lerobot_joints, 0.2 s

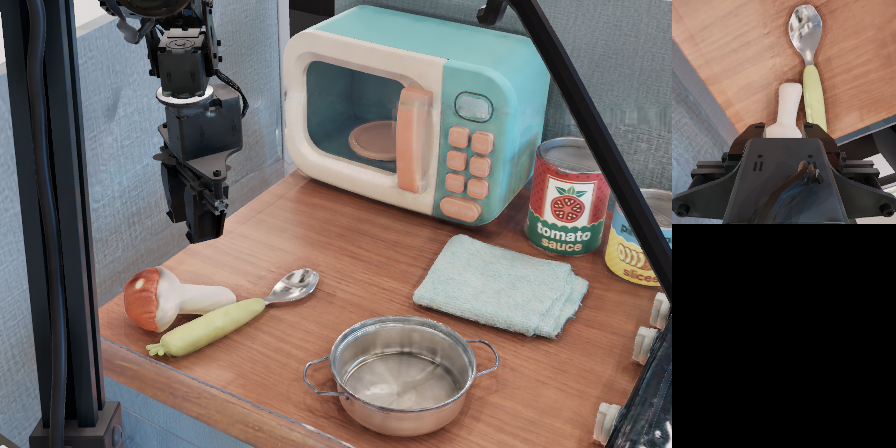R joints 33 14 14 -1 59 59, 272 179 85, 0 0 -100, -44 -90 0, 30. Camera -149 -211 425, 72 46 -52, 54 -84 0
{"j1.pos": 33.5, "j2.pos": 14.2, "j3.pos": 14.5, "j4.pos": -0.5, "j5.pos": 59.5, "j6.pos": 59.2, "grip.pos": 54}

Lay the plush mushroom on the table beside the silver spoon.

{"done": true}
